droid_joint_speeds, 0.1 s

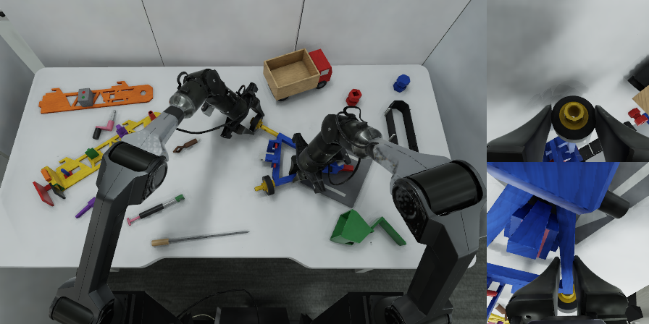R joints 21 117 -68 24 47 74, 318 -116 36, -9 31 -95, -94 -33 -2, 14. L joints -22 146 -123 -34 58 -61, 473 -14 39, 5 -54 -84, 79 -49 36, 50. Camera 2 -3 847, 40 2 -92, 1 -100 -2

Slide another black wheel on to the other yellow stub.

[0.00, 0.00, 0.00, 0.00, 0.00, 0.01, 1.00, -0.06, -0.01, 0.06, 0.00, -0.06, -0.02, 0.93]
